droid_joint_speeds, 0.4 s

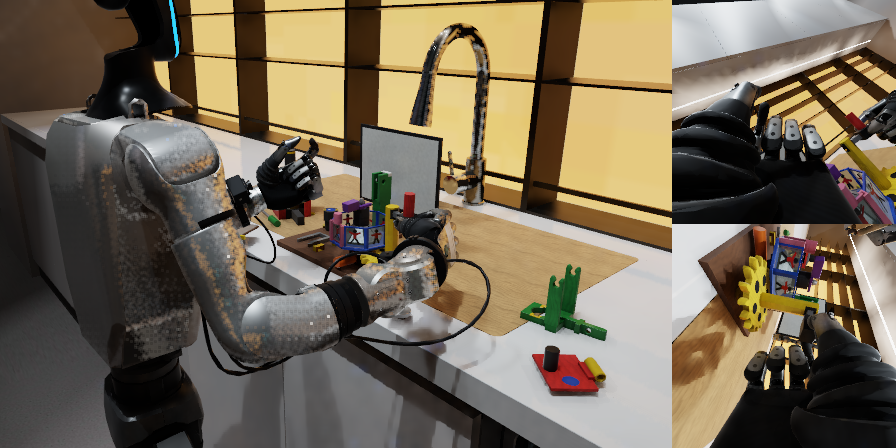R joints -11 -26 -7 7 15 -2 31, 349 -140 114, 18 98 5, -98 18 -1, 18, tips -5 -79 141, -4 -113 142, 3 -82 91, 19 -84 92, 32 -91 85. L joints -24 32 -65 -19 -60 -50 29, 278 9 220, 16 -31 94, 97 -13 -21, 16, tips -2 87 136, -1 118 138, 6 89 85, 19 95 84, 32 100 78. Camera -221 -670 378, 60 73 -33, 77 -64 0

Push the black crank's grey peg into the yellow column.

[-0.02, 0.05, 0.06, -0.05, -0.05, 0.05, -0.08, 1.00, 0.000, 0.000, 0.000, 0.000, 0.000, 0.000, 0.000, 0.000, 0.000, 0.000, 0.000, 0.000, 0.000, 0.000, 0.000, 0.00, 0.00, 0.00, 0.00, 0.00, 0.00, 0.00, 0.75, 0.000, 0.000, 0.000, 0.000, 0.000, 0.000, 0.000, 0.000, 0.000, 0.000, 0.000, 0.000, 0.000, 0.000, 0.000]
